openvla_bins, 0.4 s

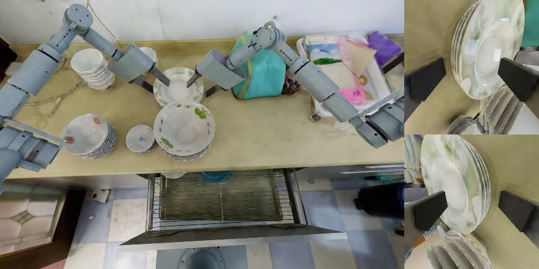R -12 -187 704, -60 25 76, 80 29 53, 88. L -176 -200 706, 60 36 72, 80 -15 -59, 88. Base. Head 0 68. Camera 643, 0 -37 -93

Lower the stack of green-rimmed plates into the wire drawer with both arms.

128 133 137 129 126 128 200 129 131 137 128 128 128 201 128 128 128 128 128
